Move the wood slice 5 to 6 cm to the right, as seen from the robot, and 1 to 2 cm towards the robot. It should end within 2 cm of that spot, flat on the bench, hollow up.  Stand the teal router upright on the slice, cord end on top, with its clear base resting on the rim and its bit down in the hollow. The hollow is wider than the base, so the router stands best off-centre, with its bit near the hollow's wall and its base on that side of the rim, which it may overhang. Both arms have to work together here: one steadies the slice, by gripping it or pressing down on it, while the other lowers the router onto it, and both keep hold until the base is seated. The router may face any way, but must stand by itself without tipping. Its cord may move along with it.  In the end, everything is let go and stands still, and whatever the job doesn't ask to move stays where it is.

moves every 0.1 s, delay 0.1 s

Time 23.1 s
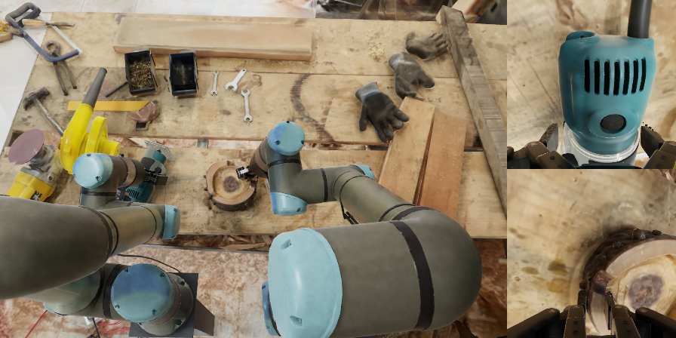C563 R498737367474595518408482464022 L422741371511590543405497532088

L501503501
L501503501
L500503500
L500503501
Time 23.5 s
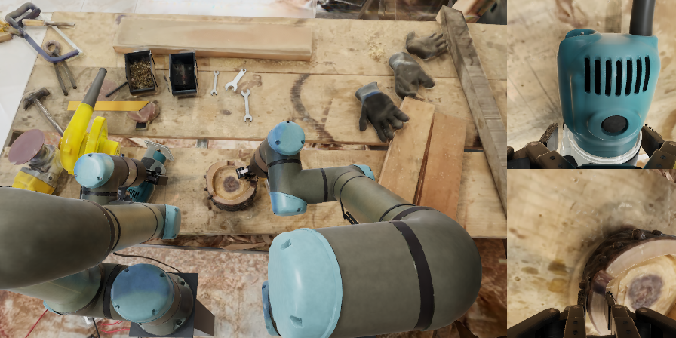C563 R498737367474595518408482464022 L423742372511590543405497532088

L500503501
L500502500
hold
L500500500500500500460
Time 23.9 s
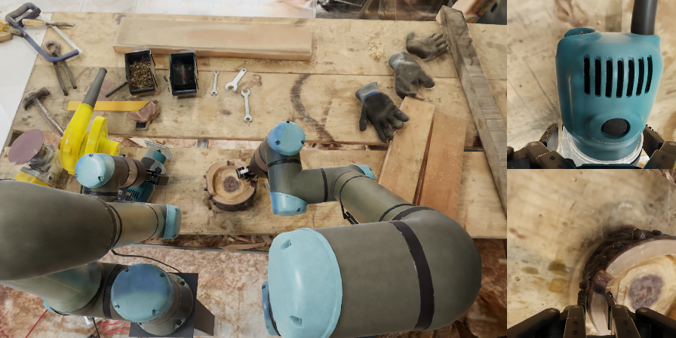C563 R498737367474595518408482464022 L423742372511590543405497532088

L500501500500500500460
L500501500500500500460
L500501500500500500460
L500500499500500500460
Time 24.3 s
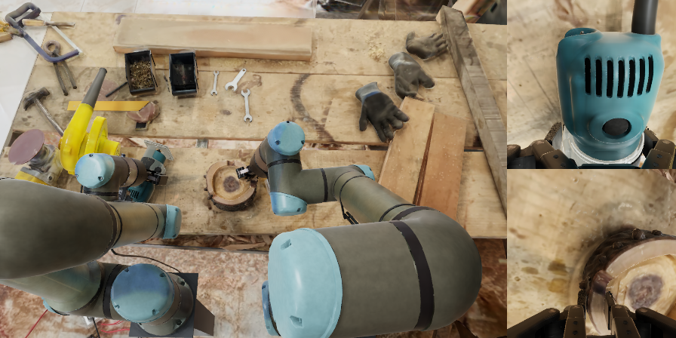C563 R498737367474595518408482464022 L423742372511590543405497532081

L500500499500500500460
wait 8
L500495499
L500489498
L501485499
